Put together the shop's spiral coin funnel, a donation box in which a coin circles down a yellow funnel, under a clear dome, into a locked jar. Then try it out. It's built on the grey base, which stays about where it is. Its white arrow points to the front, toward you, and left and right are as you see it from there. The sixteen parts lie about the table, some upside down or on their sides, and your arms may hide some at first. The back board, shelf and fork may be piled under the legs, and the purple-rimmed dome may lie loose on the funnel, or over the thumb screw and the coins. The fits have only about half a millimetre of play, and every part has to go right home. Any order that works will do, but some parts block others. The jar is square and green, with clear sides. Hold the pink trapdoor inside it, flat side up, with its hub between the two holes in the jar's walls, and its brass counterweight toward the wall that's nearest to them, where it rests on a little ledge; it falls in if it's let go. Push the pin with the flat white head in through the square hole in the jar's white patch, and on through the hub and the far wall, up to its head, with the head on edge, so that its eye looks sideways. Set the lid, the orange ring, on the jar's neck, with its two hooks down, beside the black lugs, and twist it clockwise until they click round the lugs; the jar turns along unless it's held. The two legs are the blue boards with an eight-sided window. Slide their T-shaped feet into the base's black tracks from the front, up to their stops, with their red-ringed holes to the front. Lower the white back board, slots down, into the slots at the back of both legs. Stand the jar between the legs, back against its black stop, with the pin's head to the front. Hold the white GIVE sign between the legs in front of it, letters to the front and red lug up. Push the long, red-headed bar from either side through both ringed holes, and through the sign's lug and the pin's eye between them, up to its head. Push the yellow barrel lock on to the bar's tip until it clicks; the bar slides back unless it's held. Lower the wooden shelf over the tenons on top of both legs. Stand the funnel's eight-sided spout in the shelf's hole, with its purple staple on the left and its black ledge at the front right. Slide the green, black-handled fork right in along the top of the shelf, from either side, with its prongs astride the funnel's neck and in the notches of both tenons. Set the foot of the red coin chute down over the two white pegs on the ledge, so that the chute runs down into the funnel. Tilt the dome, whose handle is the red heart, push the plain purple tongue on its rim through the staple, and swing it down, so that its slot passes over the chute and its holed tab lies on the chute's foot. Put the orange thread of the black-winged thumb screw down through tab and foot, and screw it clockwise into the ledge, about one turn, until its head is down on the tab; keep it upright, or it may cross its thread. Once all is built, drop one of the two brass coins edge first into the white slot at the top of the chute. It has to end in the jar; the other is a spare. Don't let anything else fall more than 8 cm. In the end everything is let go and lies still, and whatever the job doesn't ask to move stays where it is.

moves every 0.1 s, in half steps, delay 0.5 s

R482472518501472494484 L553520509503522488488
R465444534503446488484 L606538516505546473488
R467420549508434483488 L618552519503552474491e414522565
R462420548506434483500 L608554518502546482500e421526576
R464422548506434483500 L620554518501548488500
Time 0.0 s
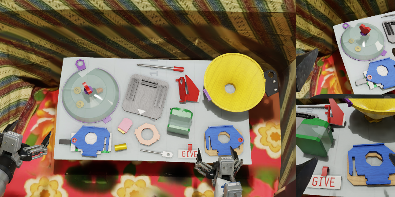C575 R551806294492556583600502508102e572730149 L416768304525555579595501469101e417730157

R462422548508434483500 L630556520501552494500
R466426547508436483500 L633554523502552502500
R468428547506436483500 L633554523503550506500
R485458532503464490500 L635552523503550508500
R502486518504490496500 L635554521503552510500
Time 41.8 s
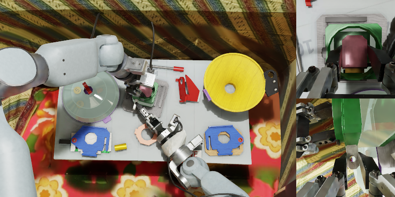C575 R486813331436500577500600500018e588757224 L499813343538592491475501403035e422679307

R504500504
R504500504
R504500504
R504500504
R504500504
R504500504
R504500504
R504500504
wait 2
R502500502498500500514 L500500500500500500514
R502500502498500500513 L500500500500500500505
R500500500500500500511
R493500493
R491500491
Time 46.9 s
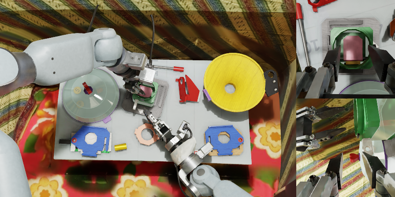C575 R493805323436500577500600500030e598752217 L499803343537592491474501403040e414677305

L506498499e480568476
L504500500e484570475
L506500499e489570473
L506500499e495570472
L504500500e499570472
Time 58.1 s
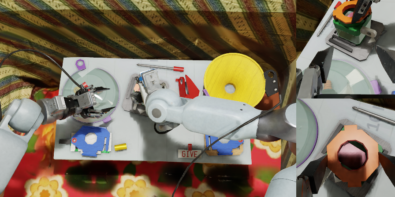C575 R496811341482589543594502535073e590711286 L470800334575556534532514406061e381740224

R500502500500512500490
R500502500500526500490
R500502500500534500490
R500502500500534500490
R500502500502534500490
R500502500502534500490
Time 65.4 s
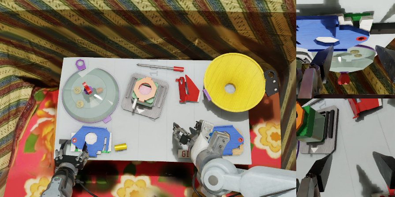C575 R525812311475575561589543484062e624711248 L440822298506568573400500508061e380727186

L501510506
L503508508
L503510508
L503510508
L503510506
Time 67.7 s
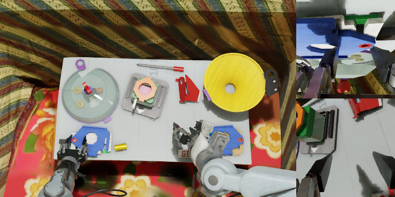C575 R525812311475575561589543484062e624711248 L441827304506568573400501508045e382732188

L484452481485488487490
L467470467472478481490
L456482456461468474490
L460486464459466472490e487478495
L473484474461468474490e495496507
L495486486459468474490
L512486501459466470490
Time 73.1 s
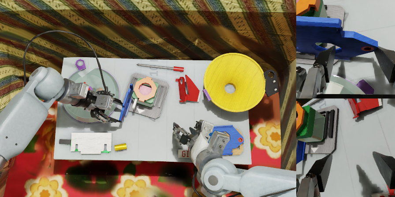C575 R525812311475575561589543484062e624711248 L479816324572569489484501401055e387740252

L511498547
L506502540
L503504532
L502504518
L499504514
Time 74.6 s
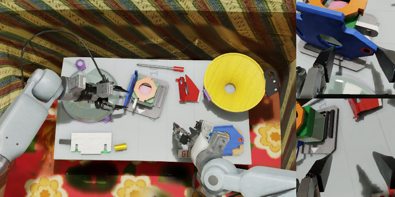C575 R525812311475575561589543484062e624711248 L482815337578563504505500400056e390742252

L498502502
L498502502
L496502502
L496502502
L498502502
L498502502
L496502502
L496502502
L498502502
L498502502
L496502502
L496502502
L498502502
L498502502
L496502502
L496502502
L498502502
L498502502
L496502502
L496502502
L498502502
L498502502
L489498491
L480496480
L482498484
L474484482
L460470480
L465480487
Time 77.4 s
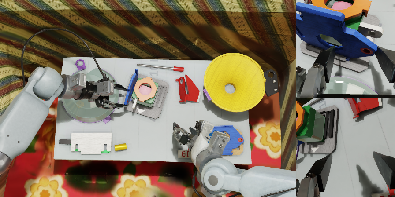C575 R525812311475575561589543484062e624711248 L482815338578563504505500400056e390742253

L489494495
L502500496
hold
hold
hold
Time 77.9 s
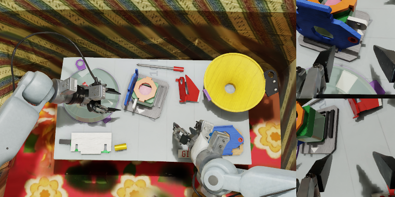C575 R525812311475575561589543484062e624711248 L476812333577563504505500400056e385739248

hold
Le517522484
Le534542475
L502498502e545550469
L500496504e547548471
L500496504e552546475
L500496504e554542479
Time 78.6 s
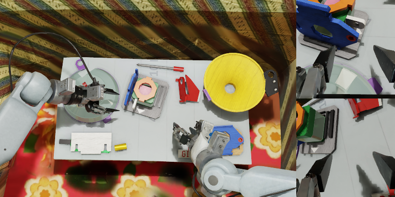C575 R525812311475575561589543484062e624711248 L475811333577563504505500400056e385740247

L500498504e558540480
L500498504e555534485
L500496504
L500498504
hold
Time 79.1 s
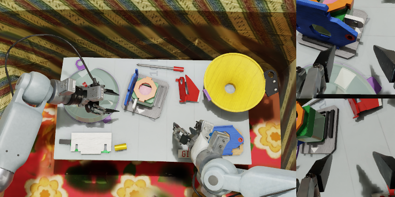C575 R525812311475575561589543484062e624711248 L475811332577564503505500400056e396751241

hold
hold
hold
R538508480510488475500 L485490487519478506500
R579514460519478452500 L469480475537456510500
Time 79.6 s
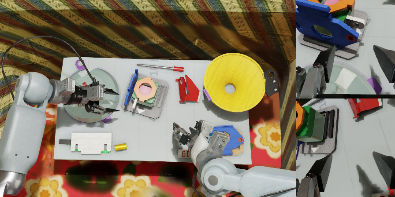C575 R525812311475575561589543484062e624710248 L475811333578563504505500400056e405756236

R607526443515478452500 L459478446537458512500
R618528448512482459500 L460474442533466513500e493472324
R643532458511486465500e537462422 L449484435513486513530e473460388
R655538461507486469500e537454410 L442498419493506513530
R656536475502498482500 L418516422477522516521
R634528489502504496500 L415532408464536518505
R578514496 L414554422462536518500
R538508494 L423568433466534517500
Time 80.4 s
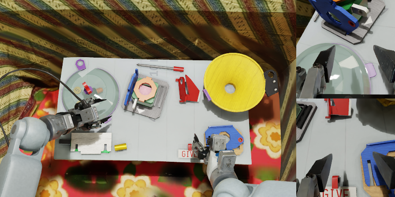C575 R547815303489571570599511505062e628705242 L465808325564564542533527409060e401754205

L458548460479518510500e456470546
L483516492494504503500e472478521
L498502498
hold
hold
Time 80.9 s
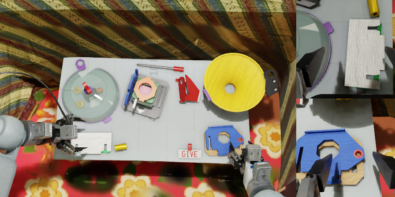C575 R575822299494570571600501508062e634696227 L447816303560579509507506400085e386744206

hold
R500504504
R499508508
R497510510
R497510512
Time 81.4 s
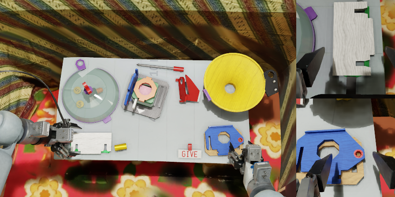C575 R576822299494570571600501508062e634696227 L444820300559581501501501400085e382740211

R499510514
R499508512
R497508512
R497510514
R497508514
R499508512
R497510514
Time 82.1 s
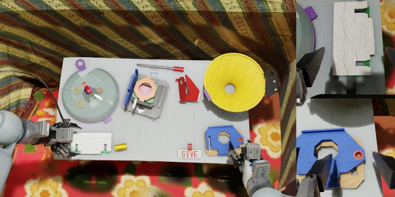C575 R576824300494570571600501508062e633697229 L444820300559581501501501400085e381740211

R497508512
R497508512
R497510514
R497508514
R499504508
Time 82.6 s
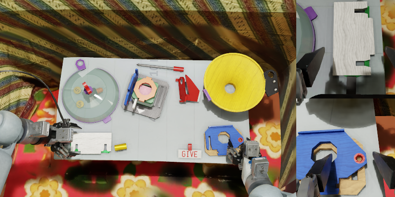C575 R576827303494570571600501508062e632699231 L444820300559581501501501400085e381740211

R498500504
R496500504
R496500504
R498500504
hold
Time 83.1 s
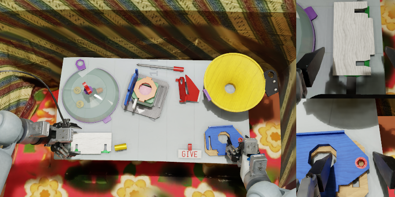C575 R575829305494570571600501508062e632701233 L444820300559581501501501400085e381740211

R498498504
R498498504
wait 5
R498500502500500500468
R500500502500500500468
R500500500500500500477
R500500500500500500485
R502500500500500500485
R502500500500500500485
R500472500
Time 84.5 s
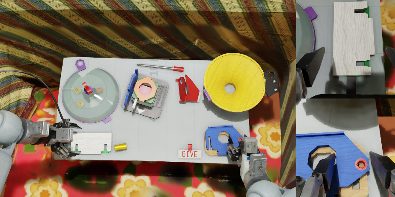C575 R575829305494570571600501508049e632701233 L444820300559581501501501400085e381740211

R500446502
R473442509507508509490
R443454512514514517490
R414476508516520525490
R404492509517524531490
R410500507507524531490e471580511
R428502505499526528490e475568492
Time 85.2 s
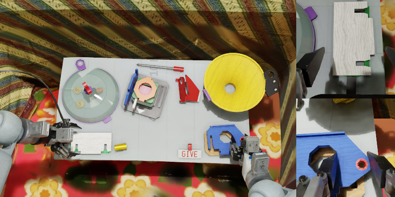C575 R575823306495569572600501506045e632699231 L444820300559581501501501400085e381740211

R435496508489534531490
R422494508482536538490
R419486514474540545490e474550499
R417488512465544550490e473554491
R415484514457550556490
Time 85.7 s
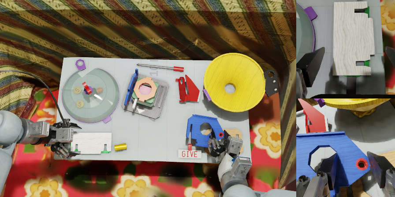C575 R556818309496560580596523487045e627711236 L444820300559581501501501400085e381740211

R413482518451552559490
R420480522453550557490
R428484523455550555490e456566480
R439494514457546552490e450574461
R442500508461542550490
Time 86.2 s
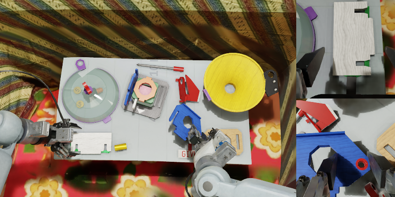C575 R537818310497579561570546445045e620725236 L444820300559581501501501400085e381740211

R454502504468536543490
R456502502472532539490e443562447
R461508496477526534490e437564434
R461508490481524534490
R454512480482528542490
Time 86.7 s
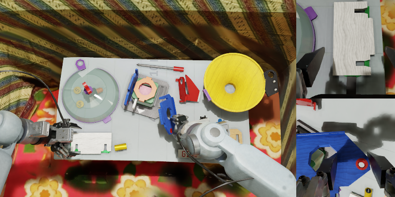C575 R515814312471591529515534407046e610738234 L444820300559581501501501400085e381740211

R439514474481532552490e398560385
R463518475485520532490e417544416
R493514489493510511490
R509500507
hold
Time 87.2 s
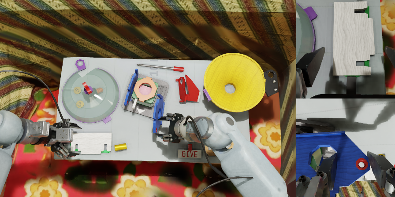C575 R502813311446582520483512402046e598751222 L444820300559581501501501400085e381740211

hold
hold
hold
R500506502
R502514504498498500490
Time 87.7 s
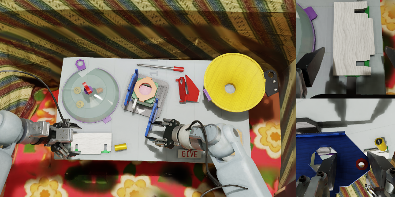C575 R497815308434572522470501405046e586758209 L444820300559581501501501400085e381740211

R505516506e464516497
R503514508e453520491
R501508508
R509506511
R507502511e464512497
R505502514e451516495
R501502514
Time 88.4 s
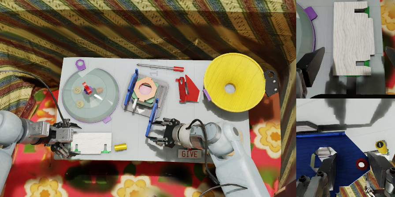C575 R497816309434572520471501404046e583760209 L444820300559581501501501400085e381740211

R506502516
R503500512
R503502510502500498490e480506500
R503502512e476506502
R503500510
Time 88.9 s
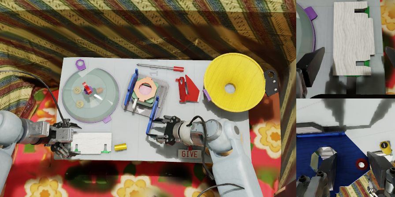C575 R498817311434572520471500404046e574763208 L444820300559581501501501400085e381740211

R503500506
hold
hold
hold
hold
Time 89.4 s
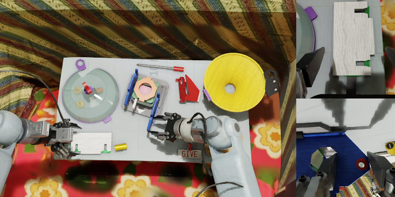C575 R499817314434572521471501404046e571764209 L444820300559581501501501400085e381740211

hold
R500500502500500500514
R500500500500500500511
R500498502502514504509
R502498500503530506500
R501498492501536508500
R501496494503534510500
R504496502503532508500
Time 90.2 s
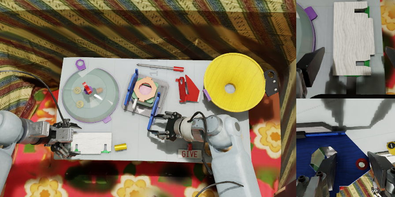C575 R499817315434572521471501404050e570764208 L444820300559581501501501400085e381740211

R506496503503528508500
R510496521500516504500
R513500533
R511500529
R508504523
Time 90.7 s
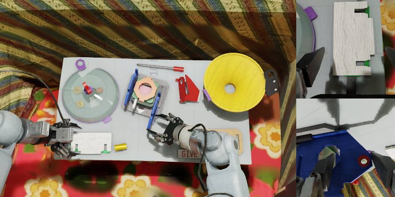C575 R500816317438568540447502415056e562764197 L444820300559581501501501400085e381740211

R508506523
R511502527
R507504513
R507504509
R507504511
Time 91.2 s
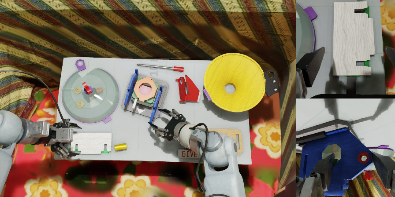C575 R502815322440566546439501420056e557764196 L444820300559581501501501400085e381740211

R509504513
R509504513
R509504507
R509504507
R507506507
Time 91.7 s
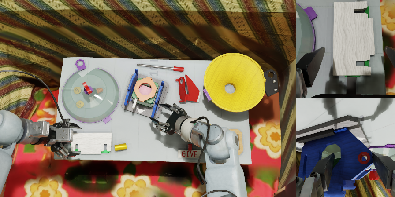C575 R503815327440565546439501420056e558765200 L444820300559581501501501400085e381740211

R507504507
R504504502
R506504499
R506504499
R506504499
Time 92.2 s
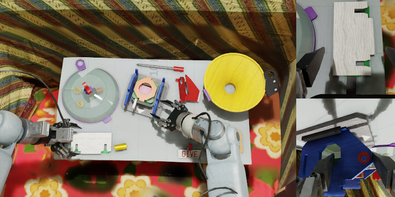C575 R504815330440565546439501420056e558766203 L444820300559581501501501400085e381740211

R506504499
R506504499
R506504499
R504504500
R504502502
R504502502
L504504500
L506510499
L508510499e485486511
L508510499e479480514
L504512498
L508510497
L508510499
L508510499e493494511
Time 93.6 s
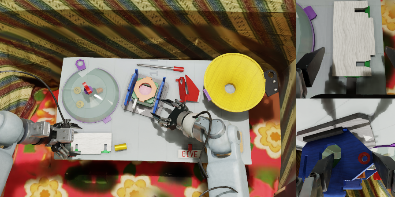C575 R504816330440566546439501420057e558766204 L445821300559581502502501400085e381740212

L508510499e489490511
L506510499
L508510499
L508510499
L508510499
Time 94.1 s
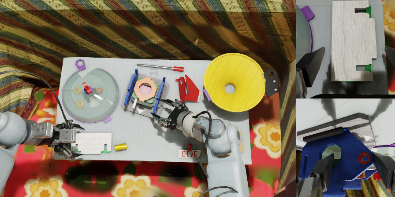C575 R504816330440566546439501420057e558766204 L446823300559581502501501400085e379738213

L508510501
L508510501
L510510501e499500508
L510510501e499498508
L506510499
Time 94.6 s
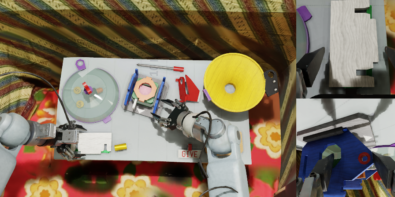C575 R504816330440566546439501420057e558766204 L447825300559581501501501400085e379738215

L502506500
hold
hold
hold
hold
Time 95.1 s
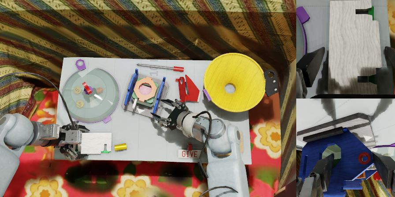C575 R504816330440566546439501420057e558766204 L449828300559581501501501400085e379738216

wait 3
L502500500500500500472
L502500500500500500472
L500500500500500500480
L500500500500500500485
L500500500500500500485
L500500500500500500485
hold
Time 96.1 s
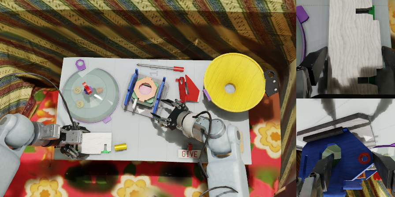C575 R504816330440566546439501420057e559766203 L450828300559581501501501400076e379738216

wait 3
R504496483
R507492467
R512480457506498497469
R514468456512494497469
R515472472533486485478
R511480489552480475494
R501490490558478472500
R501492490555478471500
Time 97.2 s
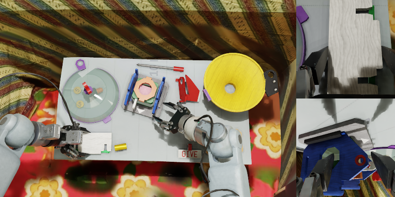C575 R506815327441566547439502421052e560765199 L450828300559581501501501400073e379739216

R501494488553476471500e563470470
R501496490552476473500e567472481
R501502488546472473500
R497500488540470476500
R503496494538466474500
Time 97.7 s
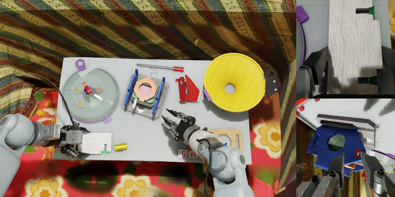C575 R511809324447556564454544423026e567760186 L450828300559581501501501400073e379739216

R502494496534462475500
R504492498530456473500
R504492500525452471500
R504488502521450470500e599462593 L500476500
R502486502517446470500e601452605 L500450500
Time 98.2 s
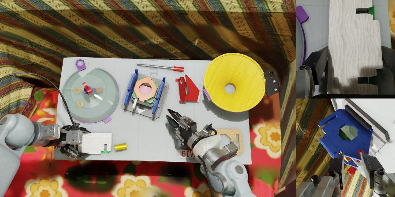C575 R513807322442538572487583445026e582754184 L450828300559581501501501400073e379738216

R502486500513440467500 L519442508510500495490
R502484502509438465500 L540450514519498490490
R504486504505452471500e593388654 L543470506517500490490
R510494499502464478500e564394624 L536484503513502493490
R497502488498468482500 L531490505512504495490
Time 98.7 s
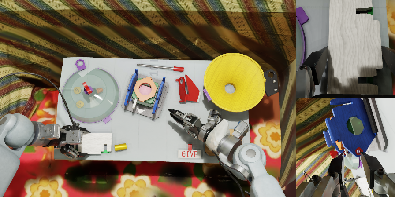C575 R515804321425539554527592471026e601747201 L450826300559581501502500400073e379738215

R499498494500470482500 L531490505512504495490
R504494498500472482500 L531490507512504495490
R506496495500470480500e502396606 L532492503512504495490
R508494495500468480500e489382614 L547482506519510492490
R506490495502466480500 L563472506525518492490
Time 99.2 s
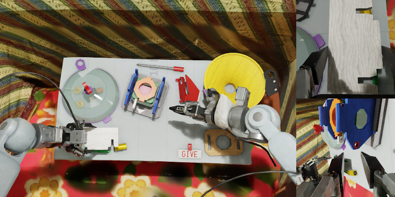C575 R516801321420555523555583494026e620725233 L457817303563576511502513401073e378737211

R510488497502464480500 L571466507525520492490
R510488495502464480500e442380602 L571464511527520491490
R514478497504460480500 L594448517537530490490
R517468492506456479500 L617434521545542488490
R515460492507464487500e440406548 L615426525543544486490
